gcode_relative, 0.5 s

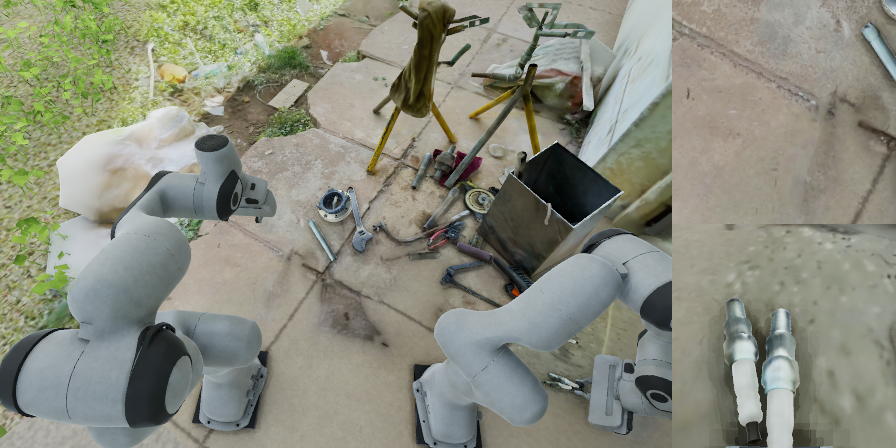R 38 -696 16, 23 57 -79, 92 -38 0, 10. L 333 299 324, 1 -1 -100, 2 -100 1, 78. Camera -196 8 1134, 55 3 -83, 8 -100 1

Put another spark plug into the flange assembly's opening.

T1 G91 G1 X-0.5 Y-0.1 Z53.6 A0.0 B0.0 C-0.2 S3.0
